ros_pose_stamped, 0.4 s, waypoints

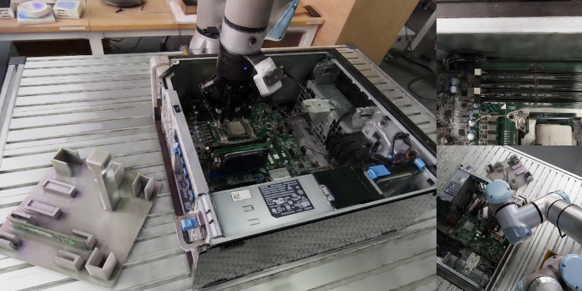R 329 -73 80, -1 0 -100, 0 100 0, 18. Camera 760 -284 489, -62 30 -73, 30 95 13
pose: {position: {x: 0.3290, y: -0.0728, z: 0.0798}, orientation: {x: -0.002, y: -1.000, z: -0.001, w: 0.003}}
gripper: {position: 0.0175}

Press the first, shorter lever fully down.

pose: {position: {x: 0.3261, y: -0.0885, z: 0.0871}, orientation: {x: -0.003, y: -1.000, z: 0.029, w: 0.012}}
gripper: {position: 0.0001}
